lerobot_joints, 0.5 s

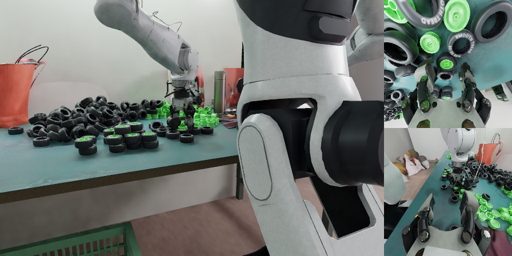R joints -63 -38 39 -78 -87 -56 -55, 326 -121 180, 0 100 0, 100 0 0, 63. L joints 20 -65 8 -81 21 6 -65, 372 113 32, 0 0 -100, -82 -57 0, 59. Camera -503 471 248, 89 -40 -23, -41 -91 0
{"right_j1.pos": -62.6, "right_j2.pos": -38.3, "right_j3.pos": 39.2, "right_j4.pos": -78.1, "right_j5.pos": -86.9, "right_j6.pos": -55.6, "right_j7.pos": -54.9, "right_grip.pos": 53, "left_j1.pos": 20.1, "left_j2.pos": -64.8, "left_j3.pos": 8.2, "left_j4.pos": -81.4, "left_j5.pos": 20.7, "left_j6.pos": 6.2, "left_j7.pos": -65.4, "left_grip.pos": 49}

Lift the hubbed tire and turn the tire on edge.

{"right_j1.pos": -62.6, "right_j2.pos": -38.3, "right_j3.pos": 39.2, "right_j4.pos": -78.1, "right_j5.pos": -86.9, "right_j6.pos": -55.6, "right_j7.pos": -54.9, "right_grip.pos": 52, "left_j1.pos": 21.4, "left_j2.pos": -65.9, "left_j3.pos": 8.8, "left_j4.pos": -78.9, "left_j5.pos": 21.3, "left_j6.pos": 5.4, "left_j7.pos": -63.9, "left_grip.pos": 49}
